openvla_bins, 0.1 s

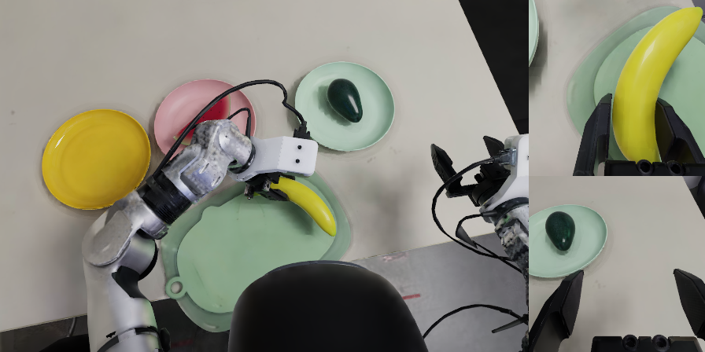R 303 -43 547, -14 -74 65, 99 -15 5, 80. L 39 21 594, 58 39 71, -24 92 -31, 34. Camera 636, 0 -30 -95

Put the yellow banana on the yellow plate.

128 128 128 128 128 128 247 128 128 128 128 128 128 0
